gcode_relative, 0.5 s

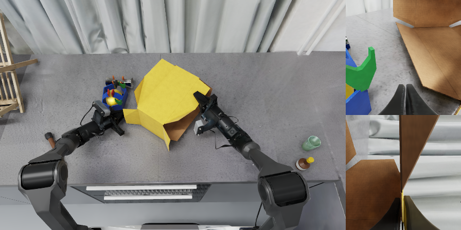R 471 -101 141, 80 60 1, -1 -1 100, 3. L 458 183 40, 64 -70 -31, -73 -69 3, 0. Camera 6 -14 864, 47 0 -88, 0 -100 0

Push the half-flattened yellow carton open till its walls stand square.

T1 G91 G1 X-0.6 Y0.0 Z-0.1 A0.0 B0.0 C0.0 S0.5
T2 G91 G1 X-34.5 Y-18.4 Z-4.8 A0.1 B0.6 C2.0 S0.0
